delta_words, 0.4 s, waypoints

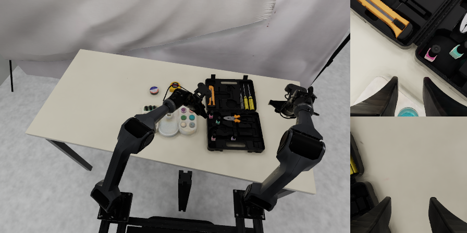R 491 825 513, 18 93 33, 89 -1 -46, 40. L 110 860 563, 41 86 31, 58 2 -82, 25. Camera 962, -1 86 51, 100 2 0

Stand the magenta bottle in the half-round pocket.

R right 0 tipaway 0 open 1 L right 45 down 9 away 1 cw 3 open 1
